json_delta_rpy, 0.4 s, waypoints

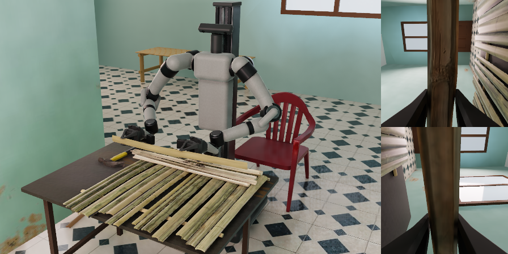R 515 -214 143, 100 -2 8, -8 0 100, 29. L 514 84 140, 96 -27 6, 7 1 -100, 30. Camera 1899 820 831, -84 -42 -34, -45 89 0

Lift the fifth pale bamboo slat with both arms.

{"right": {"position": {"x": -0.9, "y": -1.3, "z": -0.9}, "rotation": {"roll": 0.4, "pitch": -0.6, "yaw": -0.4}, "grip": 0.24}, "left": {"position": {"x": 0.8, "y": 0.7, "z": 4.2}, "rotation": {"roll": -0.5, "pitch": 2.2, "yaw": 0.7}, "grip": 0.82}}
